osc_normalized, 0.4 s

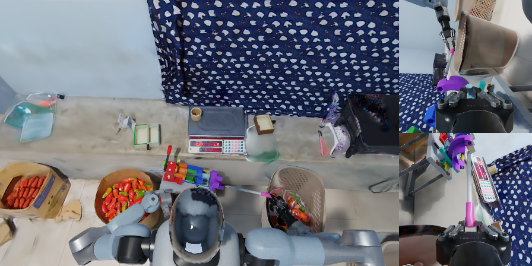R 318 -387 21, 84 47 -29, 41 -20 89, 24. L 321 -18 11, 28 -93 -23, -13 20 -97, 17. Camera -88 -12 1334, 52 2 -85, 4 -100 0

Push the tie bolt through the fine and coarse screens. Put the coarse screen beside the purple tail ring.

[0.000, 0.000, 0.000, 0.000, 0.000, 0.000, 1.00, 0.014, -0.016, 0.049, -0.001, 0.000, 0.001, 1.00]
